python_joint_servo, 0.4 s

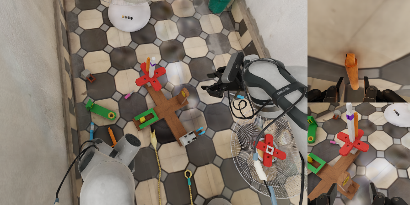R joints -18 -4 6 -135 56 136 -104, 565 -229 273, 41 49 -77, 77 -64 0, 60. L joints -13 17 10 -155 42 131 11, 241 315 23, -43 57 -71, -80 -59 1, 38. Camera 308 115 1003, 27 -14 -95, -21 -97 8
right.servo_j([-0.319, -0.063, 0.096, -2.351, 0.973, 2.379, -1.811])
right.gripper.move(0.060)
left.servo_j([-0.229, 0.294, 0.172, -2.700, 0.732, 2.284, 0.195])
left.gripper.move(0.038)

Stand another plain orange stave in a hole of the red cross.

left.servo_j([-0.223, 0.305, 0.176, -2.696, 0.735, 2.293, 0.190])
left.gripper.move(0.000)
